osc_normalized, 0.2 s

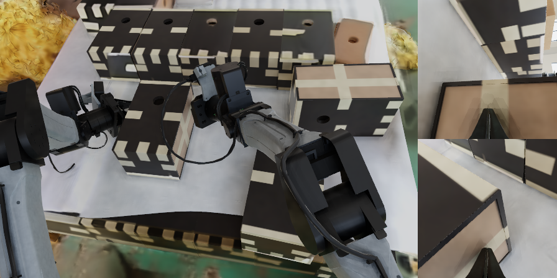R 559 221 70, 48 73 -49, 75 -63 -21, 0. L 545 377 58, 78 -54 -30, 12 -34 93, 0. Camera 59 3 659, 55 22 -81, 22 -97 -11

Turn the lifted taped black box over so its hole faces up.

[-0.180, 0.004, 0.010, -0.074, -0.120, 0.076, 1.00, -0.188, -0.019, 0.042, -0.070, -0.015, -0.012, 0.99]
